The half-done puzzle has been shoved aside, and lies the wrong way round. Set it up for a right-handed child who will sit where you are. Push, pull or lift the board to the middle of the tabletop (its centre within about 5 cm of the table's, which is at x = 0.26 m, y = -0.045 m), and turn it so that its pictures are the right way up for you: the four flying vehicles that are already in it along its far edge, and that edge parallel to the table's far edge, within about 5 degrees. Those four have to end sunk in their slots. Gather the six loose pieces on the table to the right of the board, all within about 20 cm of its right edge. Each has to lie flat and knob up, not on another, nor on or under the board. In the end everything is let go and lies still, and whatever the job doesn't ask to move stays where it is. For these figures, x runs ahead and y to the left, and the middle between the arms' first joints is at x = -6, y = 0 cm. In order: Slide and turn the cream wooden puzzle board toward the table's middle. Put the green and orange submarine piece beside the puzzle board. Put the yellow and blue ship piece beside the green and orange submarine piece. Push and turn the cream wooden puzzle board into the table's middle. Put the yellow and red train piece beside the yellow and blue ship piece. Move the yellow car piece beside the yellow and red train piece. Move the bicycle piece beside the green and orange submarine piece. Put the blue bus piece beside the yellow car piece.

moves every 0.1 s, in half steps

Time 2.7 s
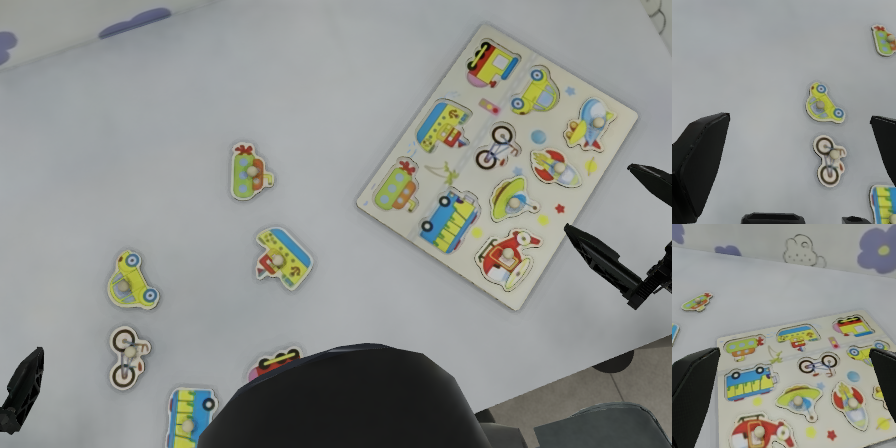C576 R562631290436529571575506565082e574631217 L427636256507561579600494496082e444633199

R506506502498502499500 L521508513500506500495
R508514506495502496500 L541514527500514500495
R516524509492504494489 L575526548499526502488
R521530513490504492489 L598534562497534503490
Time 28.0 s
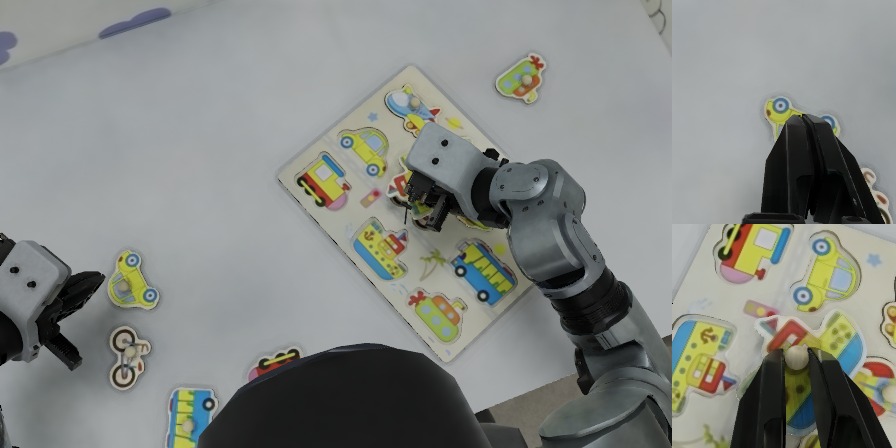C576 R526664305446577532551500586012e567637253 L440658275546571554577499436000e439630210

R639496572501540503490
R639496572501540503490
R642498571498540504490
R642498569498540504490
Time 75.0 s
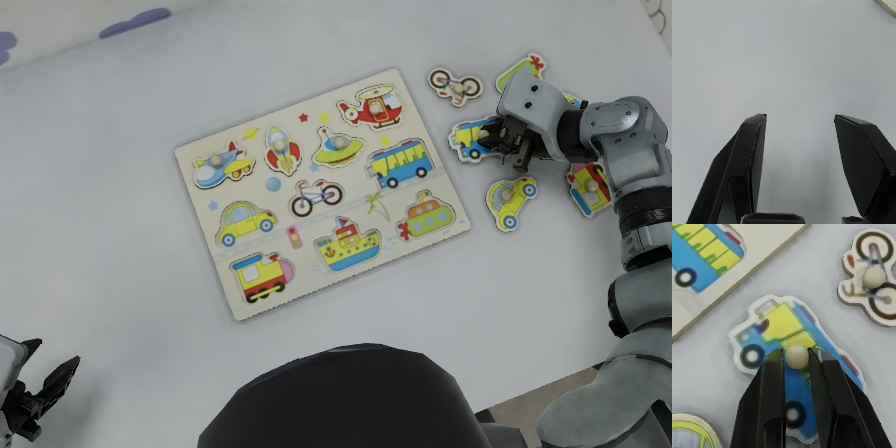C576 R547673322437573526540502591012e571625265 L431658256529575560591499458039e444629193

R509504499
R507502499
R506502500
hold
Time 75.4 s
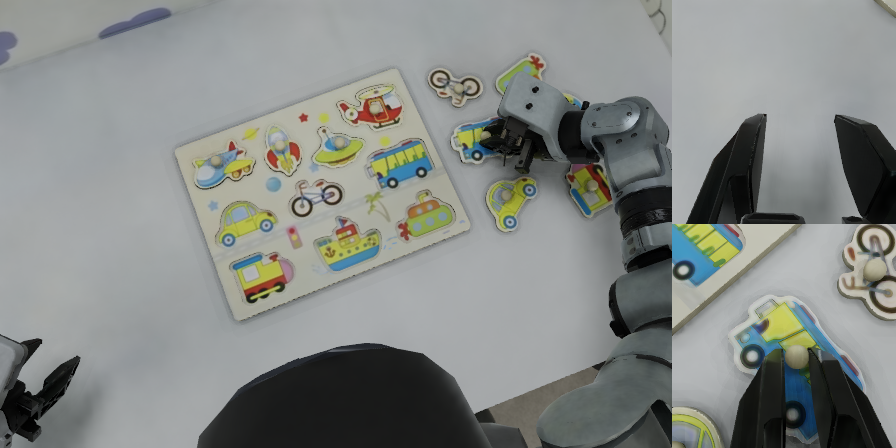C576 R548674322438574526541502591012e571625265 L431658256529575560591499458039e444629193

hold
hold
hold
R499496502500500500529
R500492500500500500529
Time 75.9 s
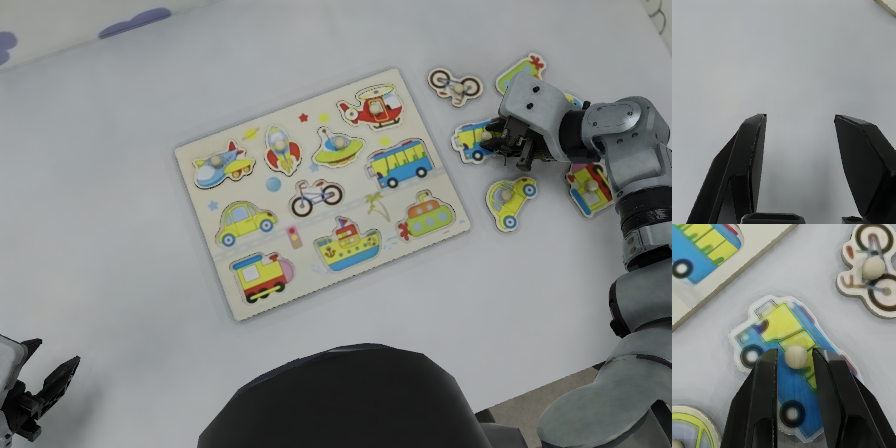C576 R548674322438574526541501591026e571625265 L431658256529575560591499458039e444629193

R500486500500500500522
R498480499
R507450488499502502500
R514418476500504504500
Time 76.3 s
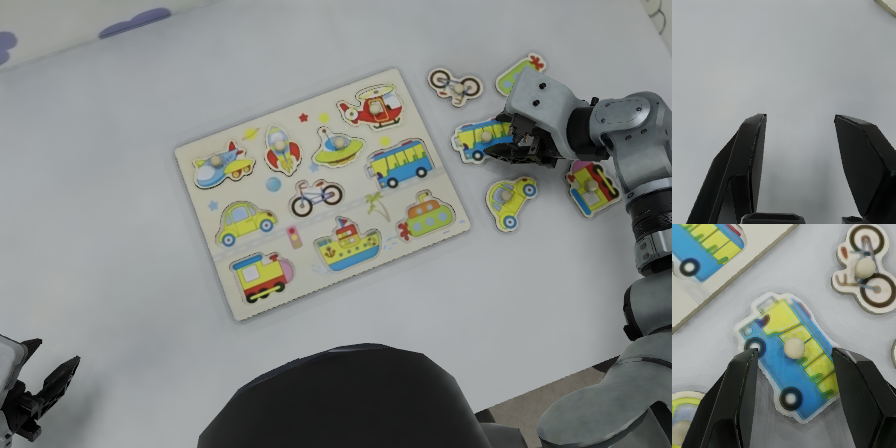C576 R550669321441576526541500591039e575623262 L431658256529575560591499458039e444629193

R538412438503510510524
R552420409505514513524
R566432393509516515532
R564428401515516515520
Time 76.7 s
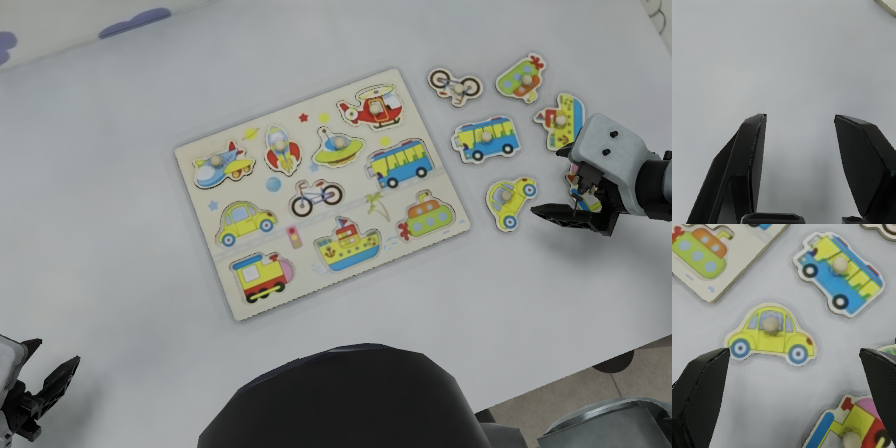C576 R563661301441576529549505587075e587616242 L431658256529575560591499458039e444629193

R568434407518516514511
R575438407519516512500
R564450429516512509500
R551462445513510505500
